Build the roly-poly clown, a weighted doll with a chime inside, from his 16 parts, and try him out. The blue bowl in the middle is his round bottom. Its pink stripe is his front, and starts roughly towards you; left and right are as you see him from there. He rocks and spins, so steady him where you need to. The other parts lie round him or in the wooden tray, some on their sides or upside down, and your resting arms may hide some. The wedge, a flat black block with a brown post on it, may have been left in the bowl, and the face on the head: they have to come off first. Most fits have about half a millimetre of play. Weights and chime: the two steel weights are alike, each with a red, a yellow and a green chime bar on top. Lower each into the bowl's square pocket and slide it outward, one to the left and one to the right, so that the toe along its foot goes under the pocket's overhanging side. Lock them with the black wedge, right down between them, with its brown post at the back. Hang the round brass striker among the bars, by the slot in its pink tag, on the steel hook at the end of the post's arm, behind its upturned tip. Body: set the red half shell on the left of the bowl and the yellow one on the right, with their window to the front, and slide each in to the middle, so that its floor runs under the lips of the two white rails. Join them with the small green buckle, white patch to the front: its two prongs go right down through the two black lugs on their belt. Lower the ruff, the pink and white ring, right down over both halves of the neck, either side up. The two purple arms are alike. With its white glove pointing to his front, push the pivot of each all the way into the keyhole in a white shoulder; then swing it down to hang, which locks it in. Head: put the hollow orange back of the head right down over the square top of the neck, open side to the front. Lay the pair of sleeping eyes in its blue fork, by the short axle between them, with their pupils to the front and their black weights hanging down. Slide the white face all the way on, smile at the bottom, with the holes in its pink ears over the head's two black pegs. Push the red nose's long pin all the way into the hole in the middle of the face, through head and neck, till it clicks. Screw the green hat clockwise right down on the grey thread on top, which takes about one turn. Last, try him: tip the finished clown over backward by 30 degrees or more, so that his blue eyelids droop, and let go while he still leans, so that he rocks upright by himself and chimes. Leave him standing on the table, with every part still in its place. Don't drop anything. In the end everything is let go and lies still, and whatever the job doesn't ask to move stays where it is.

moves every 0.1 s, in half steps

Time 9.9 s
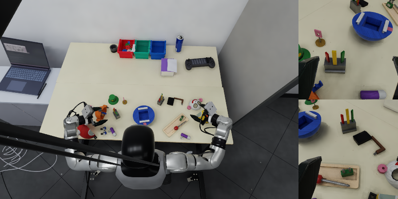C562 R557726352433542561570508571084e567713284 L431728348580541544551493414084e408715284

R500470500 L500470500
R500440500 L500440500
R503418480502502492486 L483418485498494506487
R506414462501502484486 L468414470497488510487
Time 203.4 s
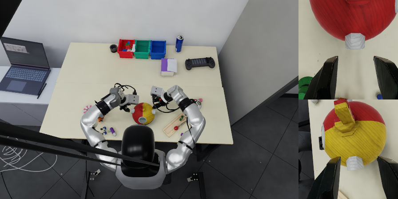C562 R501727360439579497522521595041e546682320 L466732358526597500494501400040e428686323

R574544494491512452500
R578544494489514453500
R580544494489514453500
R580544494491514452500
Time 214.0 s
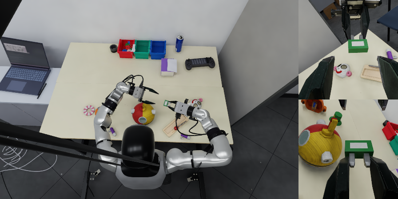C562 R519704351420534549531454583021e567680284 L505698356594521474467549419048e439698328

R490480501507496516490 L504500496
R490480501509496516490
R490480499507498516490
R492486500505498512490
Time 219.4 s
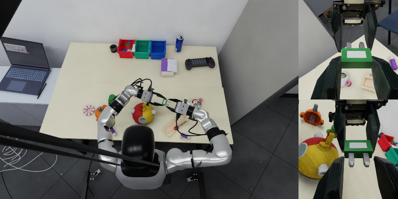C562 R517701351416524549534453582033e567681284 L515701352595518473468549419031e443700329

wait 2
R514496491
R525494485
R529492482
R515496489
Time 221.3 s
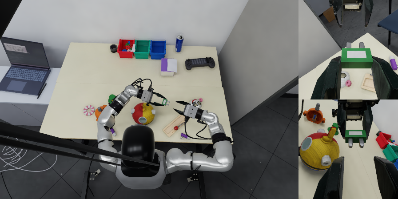C562 R526698346416524549534453581033e567680278 L515701352595518473468549419031e443700329

hold
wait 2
R489524489502500502531 L498502494506504508490
R477550475506498504531 L495506488511510517490
R477546475506496502517 L493508490511508517490
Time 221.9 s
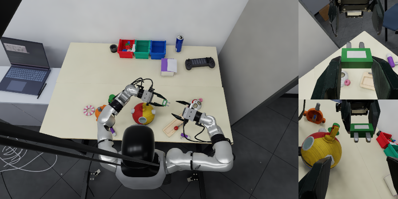C562 R524703344416522550535453581063e567680279 L515701351593524471463550422031e443698329

R472548471508494504500 L492514492513508519490
R472556471510496503500 L489516491515508523490
R468564464508494504500 L491516488517510523490
R466562462510494503500 L489520489517508525490
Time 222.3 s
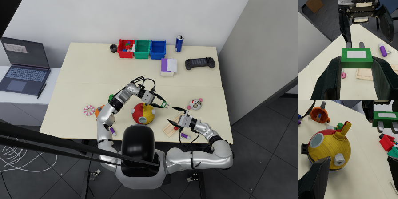C562 R520713340415517550536450579064e568682282 L514702349587537468452552429031e444695329

R466564462510496505500 L487522487517510525490
R468564460508494504500 L487522487517510525490
R470566460508494504500 L485524487517510525490
R470566460508496504500 L483524489519508525490
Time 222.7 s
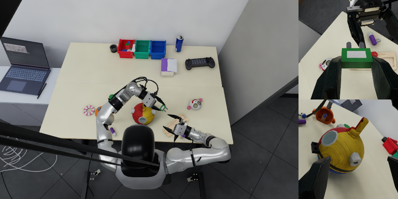C562 R514724335414511550538448577064e568687289 L512705346579552467440551438031e443692329

R470564460508494504500 L483524489517508523490
R472564463510496501500 L483526491517508523490
R472564463512496501500 L483526491519508525490
R472560465512496501500 L482526493519508525490
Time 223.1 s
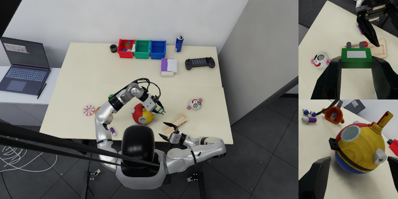C562 R509736328413506549538446575064e567697295 L510709343569566469430549448031e443689329

R472560465514494501500 L477530491523508527490
R472562465514494503500e488570503 L475534489526510529490
R483544475510496501500e492550494 L480524493519506521490
R493516490508498500500 L480526495519508521490
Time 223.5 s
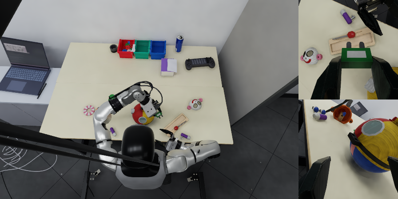C562 R505746324412502548539444573064e565707296 L507713341557578474420544459031e442686328

R498496498506498498500 L474530495523508525490
R498498492 L468536494530512530490e491468490
R498498492 L464540494532512532490e491466490
R498498492 L462542494532512532490
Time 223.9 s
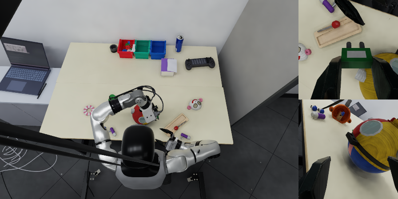C562 R505746324412502548539442572064e565707296 L502718339541590485411536473031e441681327

R498498492 L462544496530512530490
R498500494 L460542498532512530490
R500502496 L460542502534512528490
L456544502534514528490
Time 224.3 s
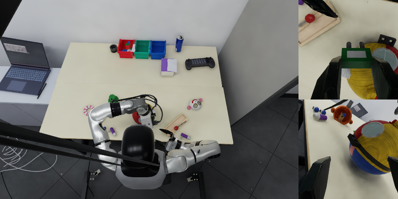C562 R505745323412502547538442572064e566707296 L495725337523597499403523488031e440678326

L456546504534514528490
L458546508531514526490
L462544510527512521490
L469538512523510517490
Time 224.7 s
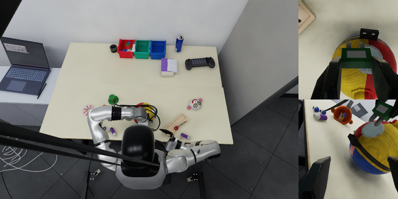C562 R505746323412502547538442572064e566707296 L489732336509599514400509501031e439678325

L478524509517504509490
L484522509512502507490
L486522509510502505490
L487522511508502506490
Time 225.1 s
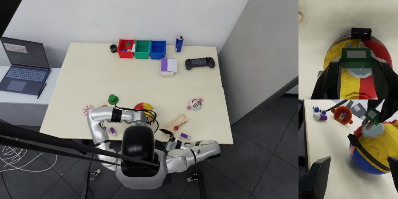C562 R505746323412502547538442572064e566707296 L486736337505598521400505505031e439678325

L486522509506502506490
L488520507506502506490
L488520507508502506490
L490518507508502506490
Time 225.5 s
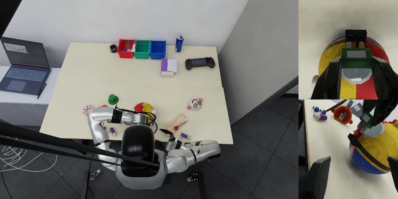C562 R505746323412502547538442572064e566707296 L485739337503597524400501507031e439679326

L492516506506502504490
L494512506
L496508504
L496504504
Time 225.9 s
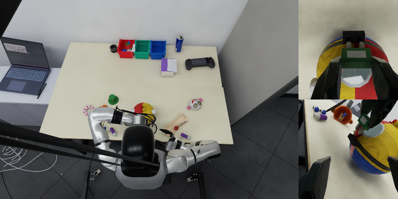C562 R505746323412502547538442572064e566707296 L484740337502597525400500509031e439679326

L496504504
L496504506
L496504506
L498502506
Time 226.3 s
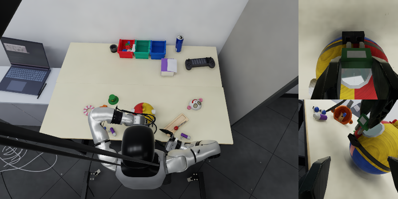C562 R505746323412502547538442572064e566707296 L484740337502597526400500508031e439680326

L498502504
hold
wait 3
L502504502
L502510502498498500490
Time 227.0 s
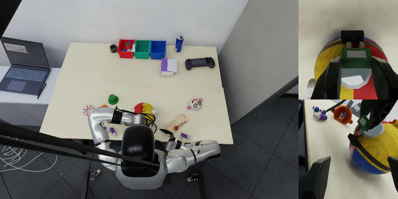C562 R505746323412502547538442572064e566707296 L484741338502597526400500508031e439680326

L504514504
L504514502
L504508502
L504504500
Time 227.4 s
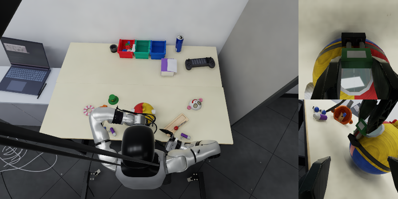C562 R505746323412502547538442572064e566707296 L484743338501597525400500507031e440681327

hold
hold
hold
hold
hold
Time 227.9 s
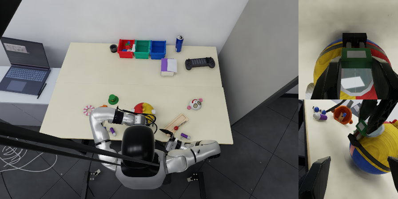C562 R505746323412502547538442572064e566707296 L484743338502597525400500507031e440681327

hold
hold
L500500500498498500490
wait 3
L502504496
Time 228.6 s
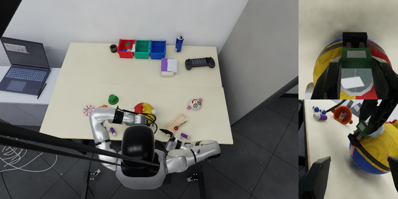C562 R505746323412502547538442572064e566707296 L485743338501597525400500506031e440682327

L502508498
L500512500
L498514502
L498516502
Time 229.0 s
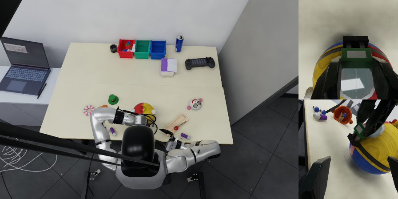C562 R505746323412502547538442572064e566707296 L485745338501597524400500506031e441683327

L500518500
L500518500
L500516500
L500510500
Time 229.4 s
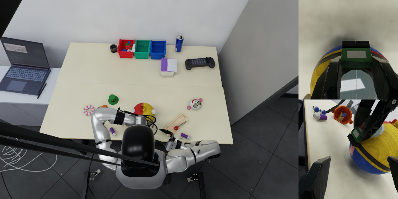C562 R505746323412502547538442572064e566707296 L485747338501597524400500506031e441684328

L500506500
hold
hold
L500502500500500500514
L500500500500500500514
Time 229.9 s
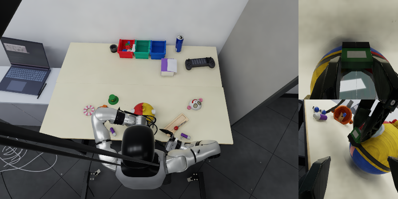C562 R505746323412502547538442572064e566707296 L485748338501597524400500506038e441684328

L500500500500500500511
hold
L500478496
L499458490
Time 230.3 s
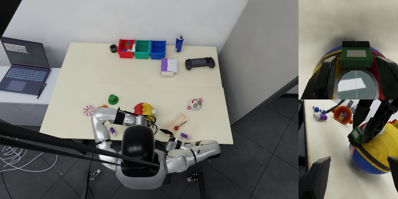C562 R505746323412502547538442572064e566707296 L485746338501597525400500506044e441684327

L501442486
L503440482
L501460486
L501480490
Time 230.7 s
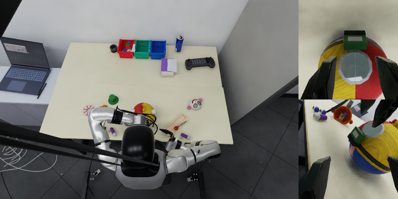C562 R505746323412502547538442572064e566707296 L485738336502597525400500506044e440679326

L500494496
L500494500
L500494500
L500494500
